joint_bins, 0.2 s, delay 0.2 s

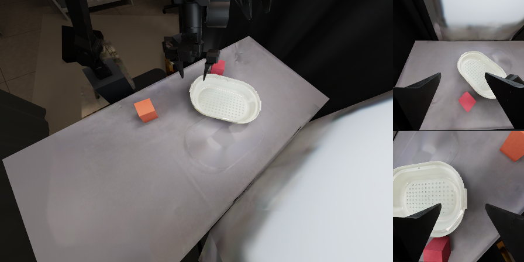R joints 50 118 99 -65 23 104, 320 29 99, 36 -17 -92, -78 -59 -20, 86. L joints -1 71 73 -44 1 0, 352 245 265, 74 -2 -67, -1 -100 1, 86. Camera 584 -209 441, -20 29 -94, 62 78 11

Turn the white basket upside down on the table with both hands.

127 128 123 134 128 126 150 128 128 128 128 128 128 255
